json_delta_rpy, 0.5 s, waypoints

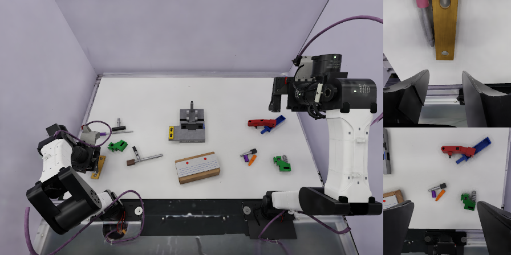R 277 -307 343, 63 -1 -78, 0 -100 1, 90. L 155 428 64, 15 -2 -99, -8 -100 1, 51. Camera -109 13 853, 51 -1 -86, -1 -100 1

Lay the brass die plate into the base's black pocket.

{"right": {"position": {"x": -0.1, "y": -0.1, "z": -0.2}}, "left": {"position": {"x": -1.1, "y": 0.6, "z": -31.1}, "rotation": {"roll": -0.1, "pitch": -0.2, "yaw": 0.0}, "grip": 0.55}}
